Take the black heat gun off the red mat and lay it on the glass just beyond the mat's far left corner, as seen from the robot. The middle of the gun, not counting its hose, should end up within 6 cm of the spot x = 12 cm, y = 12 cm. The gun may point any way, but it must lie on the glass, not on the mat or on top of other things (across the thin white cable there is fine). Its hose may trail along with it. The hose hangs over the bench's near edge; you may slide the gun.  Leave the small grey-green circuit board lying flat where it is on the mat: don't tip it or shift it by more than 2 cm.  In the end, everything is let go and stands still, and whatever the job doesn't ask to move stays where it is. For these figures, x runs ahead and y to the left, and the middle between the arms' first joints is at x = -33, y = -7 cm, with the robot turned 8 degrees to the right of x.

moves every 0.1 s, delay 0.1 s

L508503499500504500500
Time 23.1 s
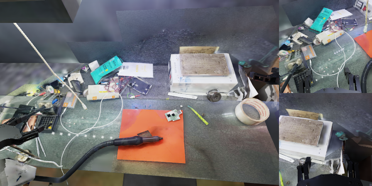C559 R598611331482558579598503519072e586601208 L406611292538558572589499454072e423583177

L516506498500508500500
L529512495500514500500e485482493
L538515494500518500500e478477493
L548522490498522500500
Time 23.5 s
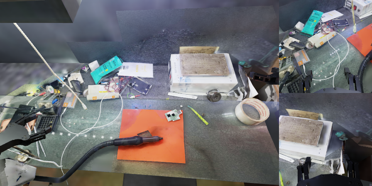C559 R598611331482558579598503519072e586601208 L415613292548557567581500442072e419580177

L554524490499525499500
L556525490500527499500e469485514
L555525492500527499500e462483521
L554530489498527500500
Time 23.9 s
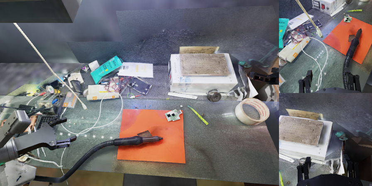C559 R598611331482558579598503519072e586601208 L436622289568556547556500417072e410575180

L554530490499526500500
L548527493500524499500e470494542
L542524494500522499500e470492545
L530522493500517501500
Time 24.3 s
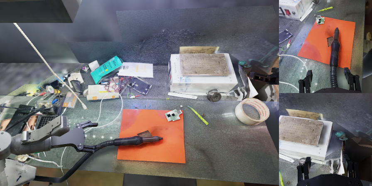C559 R598611331482558579598503519072e586601208 L456633285581556520524500403072e398573194

L525518495500513500500
L517511498500509499500e491498525
L511507500500506500500e489493522
L503505499500504501500
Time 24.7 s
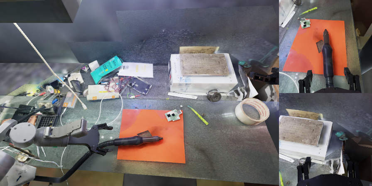C559 R598611331482558579598503519072e586601208 L465640283583556506508500400072e393573205

L502502499
hold
hold
hold
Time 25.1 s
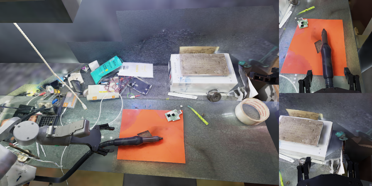C559 R598611331482558579598503519072e586601208 L466640283583556504505500400072e392572208

L505507501
L509514501500499500500
L513519501500498499495
L513522500500498500495e506510505
L511521500500499500488e505508506
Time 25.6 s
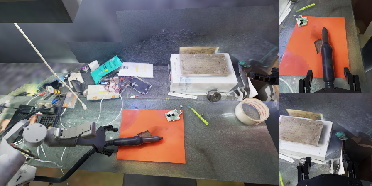C559 R598611331482558579598503519072e586601208 L470646283582556506507500400070e394576209

L507518499500500500490
L504513501500500499490
L503509501500500499494
L501505501500500500460
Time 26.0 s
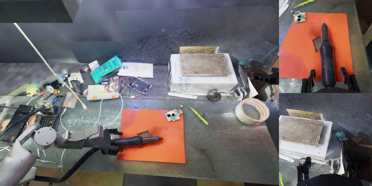C559 R598611331482558579598503519072e586601208 L472653283583556506507500400057e396579210

L501501500500500500460
L501500500500500500460
L501500500500500500468
L500500500500500500468
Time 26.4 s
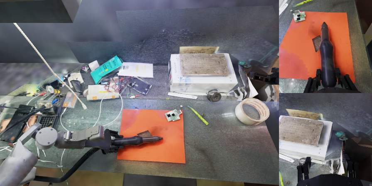C559 R598611331482558579598503519072e586601208 L472654283583556506507500400033e396579210

L500500500500500500468
L501494500
L501487500
L499483501
L497483501
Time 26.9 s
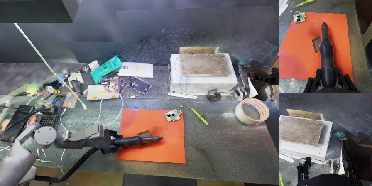C559 R598611331482558579598503519072e586601208 L472651283582557506507500400033e395578210

L497489500
L499495500
L501498500
L501498501
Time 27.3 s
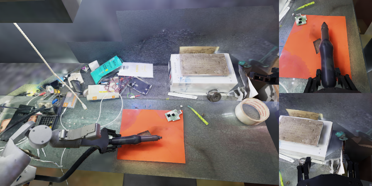C559 R598611331482558579598503519072e586601208 L471648283582557506507500400033e394576210

L501498501
L501498501
L501498501
L501498501
L501498501
L501498501
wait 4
L496500505500496500490
L491500509500493500490
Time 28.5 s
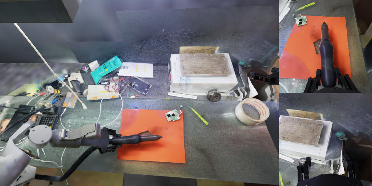C559 R598611331482558579598503519072e586601208 L471648284582556507508500400033e394576209

L483501514500488500490
L476502517499483500490
L467503521499478500490
L462503522499476500490
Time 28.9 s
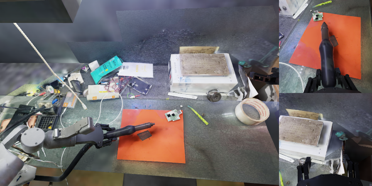C559 R598611331482558579598503519072e586601208 L464647291580555523527500404033e394575205

L461503524499475501490
L461503525499475501490
L469504524500482500490
L476507522500489500490
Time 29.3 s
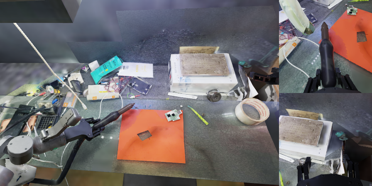C559 R598611331482558579598503519072e586601208 L449648302568556548558500418033e397575198

L484510520500495501490
L490512516
L495512509
L497511505e506509505
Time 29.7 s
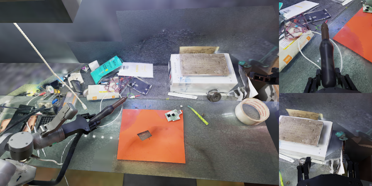C559 R598611331482558579598503519072e586601208 L444651309564556552563500423033e399578201

L499509502e506508502
L499507501
L499504500
L500502500
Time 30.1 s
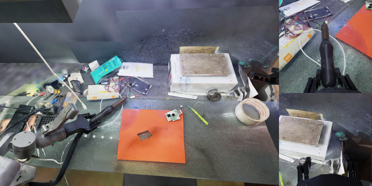C559 R598611331482558579598503519072e586601208 L443654310564556552563500423033e400580202

hold
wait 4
L499501499500500500519
L499500499500500500519
L500499499500500500531
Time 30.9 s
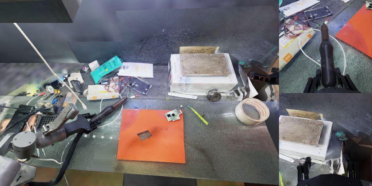C559 R598611331482558579598503519072e586601208 L443654310564556552563500422041e400581202

L499499499499499500518
L498495497499499500517
L496490495499500500509
L492480492499500500505
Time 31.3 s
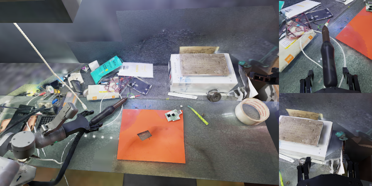C559 R598611331482558579598503519072e586601208 L443651310564555553564500423071e399579201

L488473489
L486473487
L486475486
L488482488
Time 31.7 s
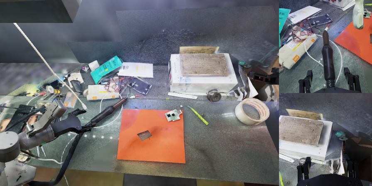C559 R598611331482558579598503519072e586601208 L439641306564555553564500423072e397574197

L490488491
L495496494
L498500497
L499502498
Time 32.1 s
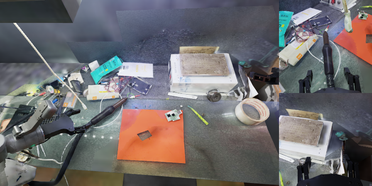C559 R598611331482558579598503519072e586601208 L436636304564555553564500423072e396570193

L499502498
L499502498
L499502498
L499502498
L499501498
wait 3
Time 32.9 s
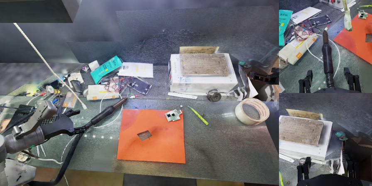C559 R598611331482558579598503519072e586601208 L436637304564556553564500423072e396570193

hold
hold
hold
hold
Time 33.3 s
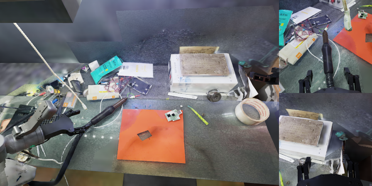C559 R598611331482558579598503519072e586601208 L436637304564556553564500423072e396570193

hold
hold
hold
hold
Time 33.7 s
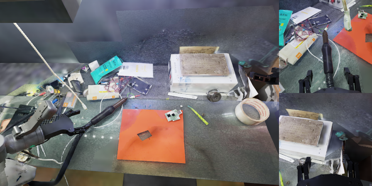C559 R598611331482558579598503519072e586601208 L436637304564556553564500423072e396570193

hold
hold
hold
hold
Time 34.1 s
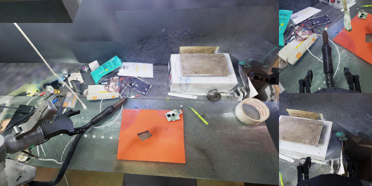C559 R598611331482558579598503519072e586601208 L436637304564556553564500423072e396570193

done
